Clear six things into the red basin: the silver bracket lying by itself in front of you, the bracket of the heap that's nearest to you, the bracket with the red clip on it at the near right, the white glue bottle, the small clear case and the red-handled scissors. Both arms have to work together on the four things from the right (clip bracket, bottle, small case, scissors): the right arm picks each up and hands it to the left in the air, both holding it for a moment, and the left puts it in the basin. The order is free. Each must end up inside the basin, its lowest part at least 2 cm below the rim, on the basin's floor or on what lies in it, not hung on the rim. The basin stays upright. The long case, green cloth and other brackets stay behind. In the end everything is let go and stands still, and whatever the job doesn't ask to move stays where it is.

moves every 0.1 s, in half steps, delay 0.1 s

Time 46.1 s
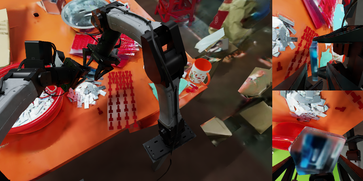C557 R454634361448576462565507424073 L452631358545566560556427539036

L499510504
L499512502
L501514498499496498464
L501514498499496498464
L502508499499498498485
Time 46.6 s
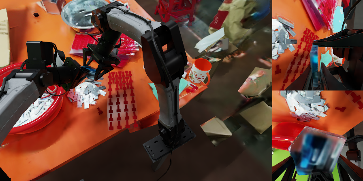C557 R455634361448576462565507424073 L452632359544565562555426539013

L504502499501500498491
L502502499500500500491
L502502499500500500491
R497498497
R497498497
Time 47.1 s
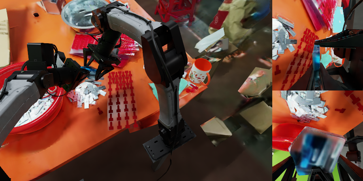C557 R455635361448577463565507424073 L452633359544565562554426539010

R497498497
R497498497
R497498497
R497498497
R497498497
R497498497
R497498497498498499520
R496498499498498499520
R498498499500498500516
R505504512 L493494502
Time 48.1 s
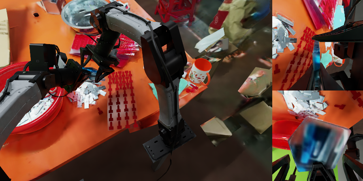C557 R453633359447575460566507426092 L453634359544565561555426539010

R508510517503504495500 L491494504
R509510515503502495500 L493494502
R516500519507502498500 L495494503
R521490522510502501500 L495494503
R545476532518494503500 L487484493
R564460539525486507500 L481476485
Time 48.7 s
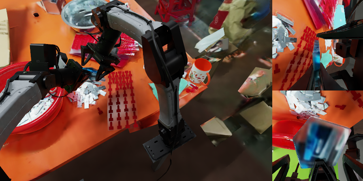C557 R455633361447575462566508425092 L453634358544566561555426540010

R588476543536466505492 L454462478505488497491
R603502539545448501492 L433446472507480496491
R614526530549434494489 L404450479512460493491
R617538528552426491493 L386468487511446488491
R620542533552422489490 L375498497510436486491
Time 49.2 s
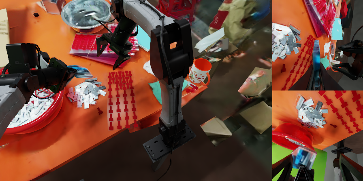C557 R471630371451581470578526443080 L440627355535563570547424545010

R621546535552420484493 L364510508512430487491
R623548534546420481490 L360520513516428488491
R621550533541420478493 L357524517519426489491
R623548534533420477490 L355532518523424490491
R623548536527420476494 L352538522525422490491
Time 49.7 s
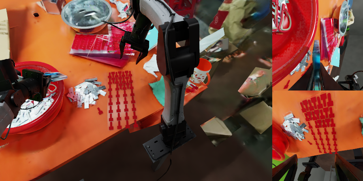C557 R493636380468592479595530488064 L414634354506560580517420558010

R623552536523420477490 L349550523523422491491
R622554538521418476493 L346556520523422491491
R620550539520418480490 L349558519525424492491
R619550541517418482494 L351556515524424494491
R618552545519418484490 L392556511521442497491
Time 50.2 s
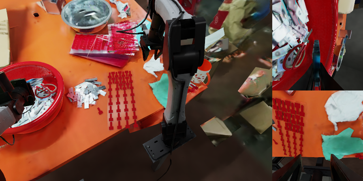C557 R516643387486598484593518533049 L386649355471556578485417554010

R618554545518416486493 L430556509518460501491
R616556547519416489492 L463538507517478505491
R614558548521416489495 L478530507514488504491
R594576543520426493493 L484512504511492505491
R575590538518436494495 L487504503509494504491
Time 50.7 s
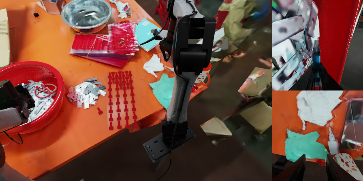C557 R538651395497600493570507571036 L376660357457552574474415545010

R544586528512456495500 L492502500505496503491
R521574524509470496500 L492506498
R510548519507482496500 L495508497
R505528512505490497500 L495510497
R502518507501494496500 L495510497
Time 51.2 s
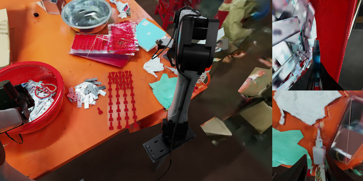C557 R545663399498600499554501584032 L375659357456549575475413542010

R502516501 L497508497
R503516497
R503516497
R501516496
R502512494
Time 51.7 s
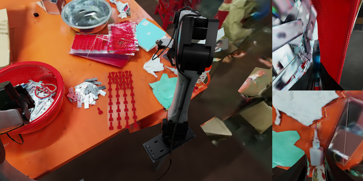C557 R546664400500600500552500585032 L374660357455549575475413542010

R501506496
hold
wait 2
R498508501 L500500500500500500516
R495516503 L500500500500500500516
R495532503501498502500 L500500500500500500514
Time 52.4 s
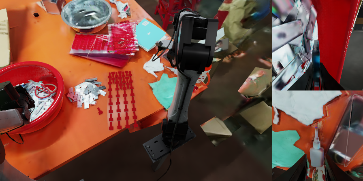C557 R546665399500600499552501585032 L374660357455549575475413542017

R495544505
R495546505
R496542509
R495532511
R495524511
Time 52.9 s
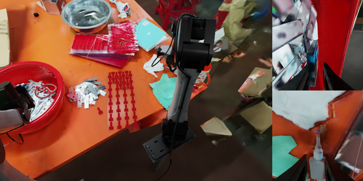C557 R546673398500600498552502586032 L374660357455549575475413542025

R496514509
R494506507
R495502505
R493500502
R494500500
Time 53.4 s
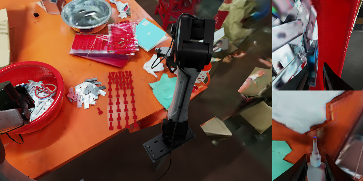C557 R546676399500600500552500586032 L374660357455549575475413542025

R494500500
R494500500
R494500500
R494500500
R496500499
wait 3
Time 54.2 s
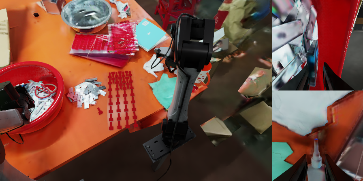C557 R545676399499600500551501586032 L374660357455549575475413542025

hold
R502498501500500500469
R502498501500500500468
R502500501500500500485
R500500500500500500484
R500498500500500500484
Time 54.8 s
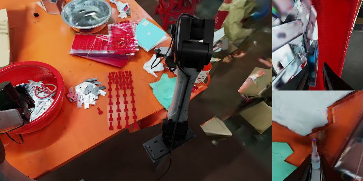C557 R545676399499600500551501586017 L374660357455549575475413542025

R500484500 L506494493
R502470501 L510486484
R494434498498502499490 L518460472
R488398499 L524426465
R444386485494510507490 L531378475503506503500
R400386464486516513490 L538358487501514504500
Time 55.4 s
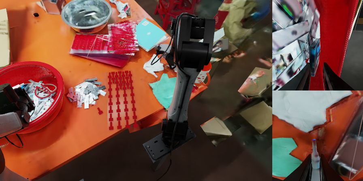C557 R544670400499600498551503586017 L376656352455550574474413542025

R362402444479522519490 L571392496493534504500
R346416431474526522490 L605424502486554507500
R345426427472532522490 L634464502480568507505
R347426429472536522490 L645476500479576509505
R348422434472538522490 L645470500482578512505
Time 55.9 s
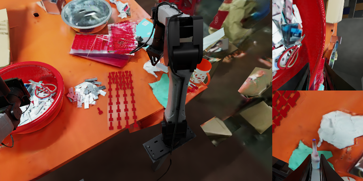C557 R517657392488598485556519581017 L389638351468549581486413547028

R347420436473538524490 L644458502486578513500
R347422436471538524490 L644450502490580514500
R345428435469538523490 L645448500490580514500
R345428437469538523490 L644452494490580514500
R344434439467538523490 L643454490490580514500
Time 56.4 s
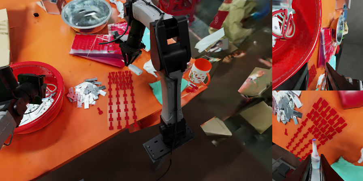C557 R486646382472593474563538567017 L413634353502556583514418555031

R344440441463538523490 L642454487490578514506
R345444445463536523490 L638458484489578512506
R361450454466534520490 L622468484489568510505
R378454462471530517490 L604482481487560509500
R403458477478526515490 L582490478490548508500
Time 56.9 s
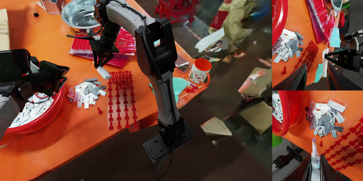C557 R460637371458584465567555550017 L435626354530560574541422547038

R421464486482522514490 L567488480493540504500
R450474495489516512490 L546486481495530503500
R469482500494512509490 L531486485498520501500
R483486504498508508490 L524484488500514500500
R486486505498506506490 L521484489501512498500
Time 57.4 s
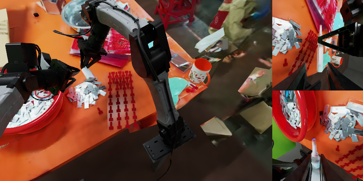C557 R447633367450578462569563537017 L444626352540565564551426543038

R489488503500504506490 L521482491502512499500
R491488502 L518482492502512499500
R491490502 L516484494502510499500
R496492501 L511486497502506499500
R498492499 L507494498
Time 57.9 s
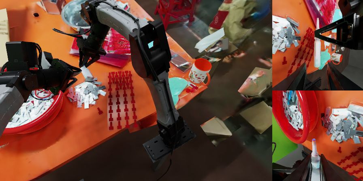C557 R445633368447576462568564535017 L446625351543565562553426541038

R501494498 L502496499
R501494498
R501494498
R501494498 L498496501
R501494498 L498496499
R502494499 L498496499
R502494499 L498496499
R502496499 L498496501
R502496499
hold
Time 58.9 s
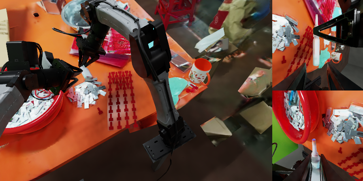C557 R445632368447576463568565535017 L447625351544565562553426540038

hold
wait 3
L504504507
L511512515
L517526529501500502500
L524542541
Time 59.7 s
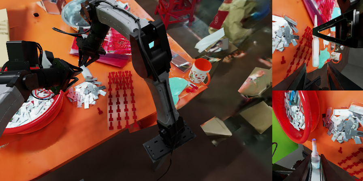C557 R445632367447576463568565535017 L448624352545564562554425539038

L521552545
L516554541496496501500
L505542528496494501500
L502530517498494501500
L497528510496496501500
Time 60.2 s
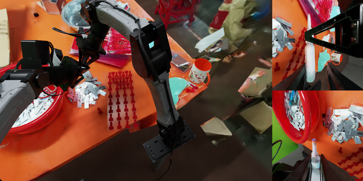C557 R445632367447576463568565535017 L452628357545563563555425537038

L498530508494496500500
L498530506494496500462
L500530506494496500462
R497502497 L506516510501500498483
R493500494 L506510508501500496487
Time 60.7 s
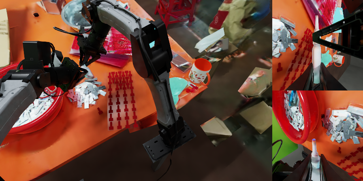C557 R446632368446576464568564535017 L451630357543566562555427539014

R496500493 L505510505499500498487
R494500490 L505508503499500498487
R494498490 L506508502
R495498488494498500490 L504506501
R495498488494498500490 L504506499
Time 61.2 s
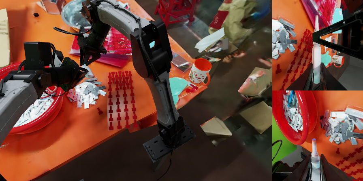C557 R446632369447577465569563536017 L451631358543565563555426539014

R495496488494498500490 L504506499
R493496488494498500490 L502506499
R493496488494498500490 L502504499
R495496488494498500490 L502504499
R495496488494498500490 L502504499
R495496488493498502520 L502504499
R495496488495498503520 L502504499
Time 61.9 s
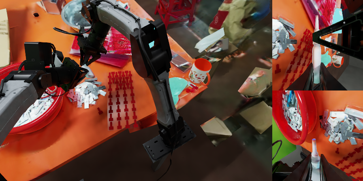C557 R446633369448578465569563536018 L451631358543564563554425540014

R495496488495498503517 L502504499
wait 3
R506488508
R515478512
R542464521504502501500 L493490488
R569452528508502502500 L485484478
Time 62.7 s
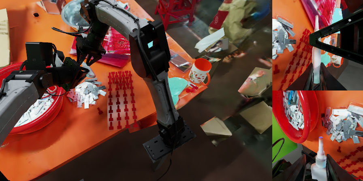C557 R446631368448577463568564536036 L452631359544563564553425538014

R612474523520504501500 L452488463494486500490
R646498517536504497500 L421486453492472498490
R674528520553506493500 L385494458493450496490
R676542537568504493500 L366502467494434492490
R675558551575502490500 L359516480492424490490
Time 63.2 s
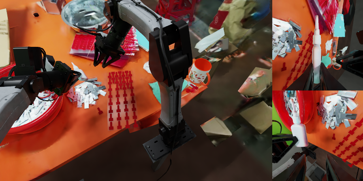C557 R467627363444575465567566534036 L442632355538565566548425546014

R676568556576502485500 L355522487494420490490
R678570556575502482500 L349516492496418491490
R681568551576500478500 L347510491500416492490
R684566548574500476495 L345508491501414490490
R686566540573498473495 L346516489498412491490
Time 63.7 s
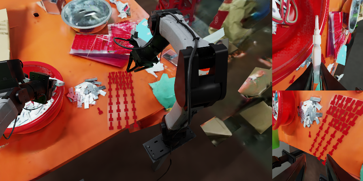C557 R497635364440579494568556547035 L417639352510568573518427566014

R687566534569496472500 L346524489497412489490
R689566528566494469500 L345532485495412488490
R689564522564494469500 L345534483494412490490
R684564515561492470500 L345530483496414493490
R681564510557490469500 L381530490501432496490
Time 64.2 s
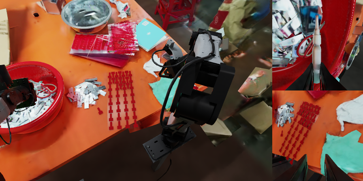C557 R529644367443578527575535556032 L392649351480573566479432570014

R680566505553490470500 L413536492504450501490
R672578505551490470500 L446530492505468503490
R666586506547490471500 L464528489505478503490
R623598519535488470500 L471514486503484503490
R587606533523490469500 L475504485501486502490
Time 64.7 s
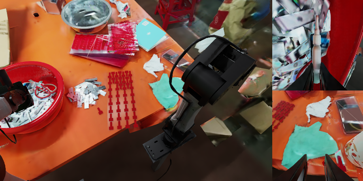C557 R559656369446567551578517561032 L382657352468572562465431563014

R552590530512490470500 L475502483498486499490
R539576518505496474500 L478502482496486499490
R534558503500500477500 L478502480496486499490
R533544492497502481500 L478502480496486501490
R530536487494504484500 L480502482496488501490
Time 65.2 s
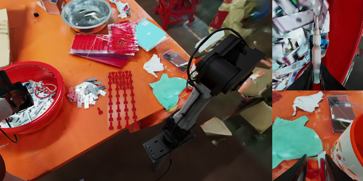C557 R564666375447564556575505566032 L380657352467571562464430561014

R527534484491504485500 L488504484496492501490
R525534482491504487500 L495504488
R524534479489504487500 L500502494
R521532481489502487500 L503502495
R519526482488502489500 L503502495
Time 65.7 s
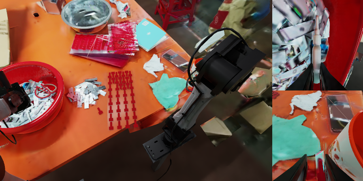C557 R565668375448564556575502566032 L378658350464571560462430560014

R516520486490502489500 L503502497
R509514490494500492500 L503502497
R504508493 L503502497
R501502496 L503502497
L501502496
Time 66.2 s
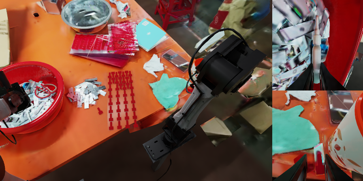C557 R567671374452569554576501565032 L378658350464571560462430561014

L503502497
R498496499 L503502497
R498496499 L503502497
R498496501
R498496501
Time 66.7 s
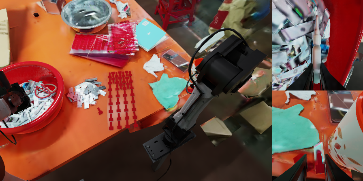C557 R567671373453570554576501565032 L378658350464572559462430561014

R498496501
R498496501
R498496501
R501506502499502502500 L500500500500500500516
R505514503499504502500 L500500500500500500516
R507520506 L500500500500500500514
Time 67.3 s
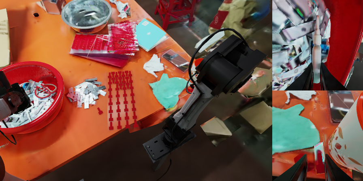C557 R567671373452570554576501565032 L379658349464573558462432562022

R506526508 L496492507
R506526508 L495488511508500502500
R506522510 L495488511508500502500
R506518510 L495488511507500504500
R506516510 L496490509506500502500
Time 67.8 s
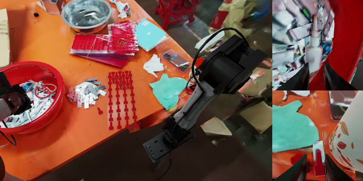C557 R568675374452570554576502565032 L379659348465574557461433563029

R504514509 L498492508
R502512507 L499496504
R501510504 L499498504
R501510504
R501510504
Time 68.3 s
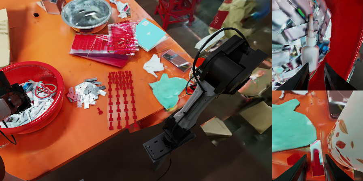C557 R568675374453570554576501564032 L378658349464572559462431561029

R501510504
R501508502
R500508500
R500506500
R501506498
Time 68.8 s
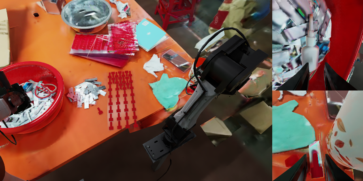C557 R568676375453568556577502564032 L378658349464572559461431561029

R501506498
R501504498
R501504498
R501504498
R501504496
R501504498
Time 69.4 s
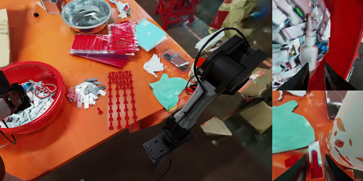C557 R568676375453568556577502563032 L378658350464572559462431561029

R501504498
R501504498
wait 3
R501502498500502500469
R501502498500502500469
R502502499500502500482
R502502499501502498482
